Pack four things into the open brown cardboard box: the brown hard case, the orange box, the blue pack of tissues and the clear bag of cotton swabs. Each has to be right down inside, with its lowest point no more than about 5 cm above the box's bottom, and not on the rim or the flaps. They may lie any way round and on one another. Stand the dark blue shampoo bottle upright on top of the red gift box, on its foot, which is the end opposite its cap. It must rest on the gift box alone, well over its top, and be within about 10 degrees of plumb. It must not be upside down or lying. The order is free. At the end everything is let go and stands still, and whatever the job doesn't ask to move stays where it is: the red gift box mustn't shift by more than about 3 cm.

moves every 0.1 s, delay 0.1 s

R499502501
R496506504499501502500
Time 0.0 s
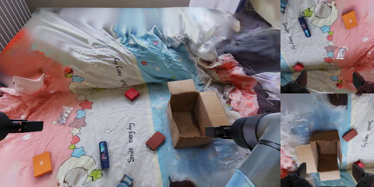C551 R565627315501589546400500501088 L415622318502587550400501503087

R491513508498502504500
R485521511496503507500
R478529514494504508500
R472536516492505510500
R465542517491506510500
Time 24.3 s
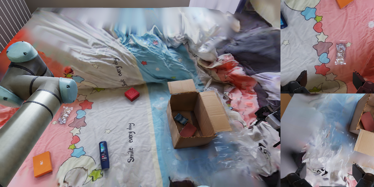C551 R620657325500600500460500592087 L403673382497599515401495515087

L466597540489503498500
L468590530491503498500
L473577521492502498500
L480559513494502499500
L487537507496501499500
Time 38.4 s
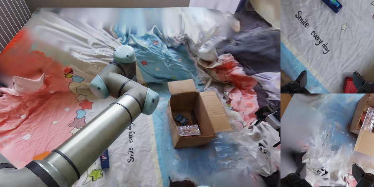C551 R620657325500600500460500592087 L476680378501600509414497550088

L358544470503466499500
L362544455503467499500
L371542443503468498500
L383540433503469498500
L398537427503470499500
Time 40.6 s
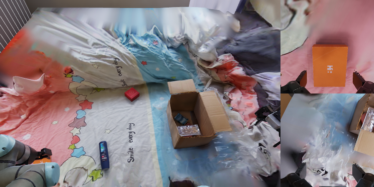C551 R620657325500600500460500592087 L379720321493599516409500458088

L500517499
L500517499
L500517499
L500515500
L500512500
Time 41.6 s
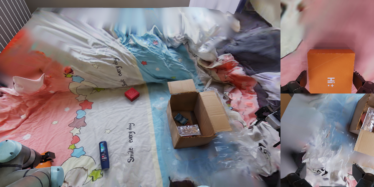C551 R620657325500600500460500592087 L379729321493599516409500458077

L500500500500500500460
L500488499500500500460
L500475499500500500460
L507453503500504500490
L515442505500509500490
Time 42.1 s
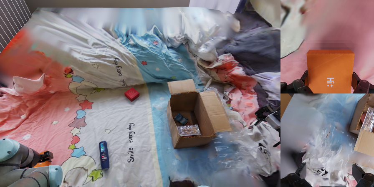C551 R620657325500600500460500592087 L380722320493599515409500459077

L527436509501516500490
L533440510501520500490
L524463508500515500490
L511483504500507500490
hold
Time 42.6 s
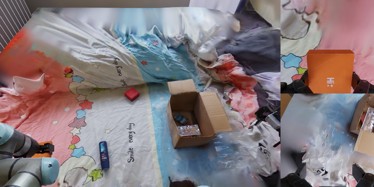C551 R620657325500600500460500592087 L390701323496599516402500479077

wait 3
L504499504500502500490
L513495517500506500490
L528489537500513500490
L545484556499520500490
L564480570499526500490
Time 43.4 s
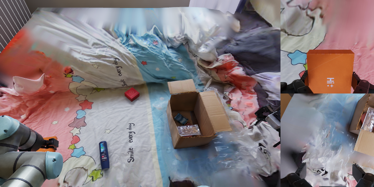C551 R620657325500600500460500592087 L398697334498599517400500492077

L584478579499531500490
L604478582499535500490
L623479580499538500490
L640482571499540500490
L596489543500527500490
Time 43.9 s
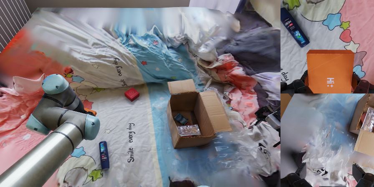C551 R620657325500600500460500592087 L446687369507599514411500545077

L603491533500527500490
L619493526500530500490
L609493524500527500490
L608498511499527500490
L618499501500529500490
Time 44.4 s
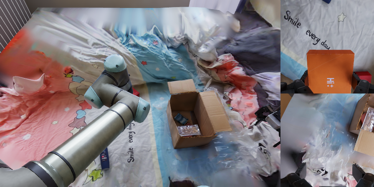C551 R620657325500600500460500592087 L490684379512599510435500576077

L607498500500526500490
L598502490500523500490
L598503482500523500490
L628503473500530499490
L603505470500525500490
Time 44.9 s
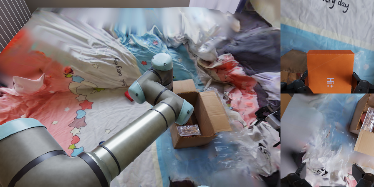C551 R620657325500600500460500592087 L544684373517599504474500597077

L576505474500519500490
L547505482500512500490
L520503492500505500490
L505502498
hold
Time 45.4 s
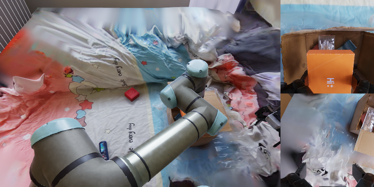C551 R620657325500600500460500592087 L565685366517598502491500600077

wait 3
L502522501
L503569502
L501611501
L497605498
L497557498
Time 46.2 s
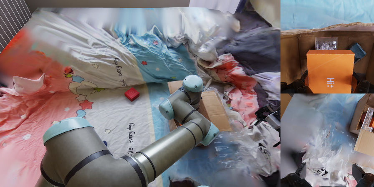C551 R620657325500600500460500592087 L565715366517598502491500600077

L499517499
hold
hold
hold
hold
L500500500500500500514
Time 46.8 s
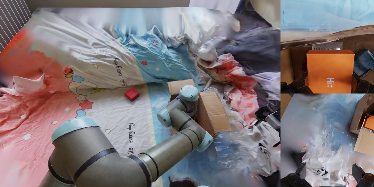C551 R620657325500600500460500592087 L565719366517598502491500600077

L500500500500500500511
L500499500500500500511
L500499500500500500510
L500482500
L500465500
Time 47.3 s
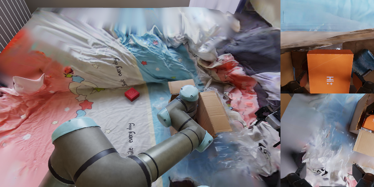C551 R620657325500600500460500592087 L565718365517599501491500600088

L500442500
L500433500
L493429497501504501500
L486430494502508503500
L475434489504515506500
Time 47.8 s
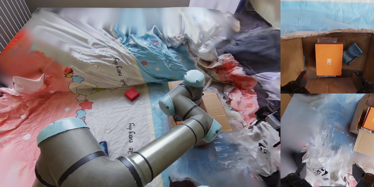C551 R620657325500600500460500592087 L562691364515599501495499600088

L469437486505519507500
L477460490504514505500
L490482496502506502500
hold
hold
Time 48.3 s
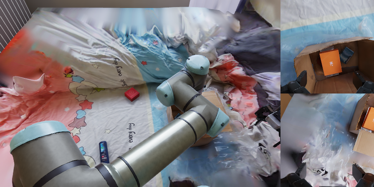C551 R620657325500600500460500592087 L555675361509599504512495599088

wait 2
L498501499500501500500
L493503497501503500500
L485506495503507501500
L476506493505511502500
L468509490506514503500
L461512486507517504500
